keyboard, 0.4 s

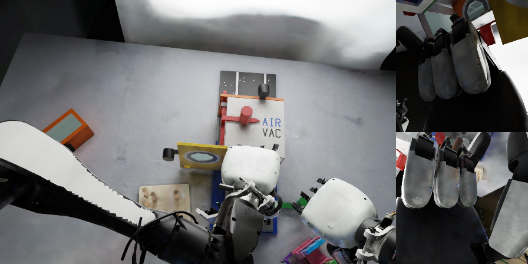R 226 631 79, -31 89 -34, 53 -14 -84, 21, tips 46 95 67, 50 47 71, 28 75 5, 41 72 -10, 52 72 -28. L 137 640 159, 76 65 -5, 6 1 100, 14, tips 36 -91 71, 37 -50 73, 22 -73 10, 36 -72 -4, 50 -71 -18. Camera 731, 0 91 41, 100 0 0

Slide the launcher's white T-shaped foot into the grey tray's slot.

R> x4 L> a1 f3 x14
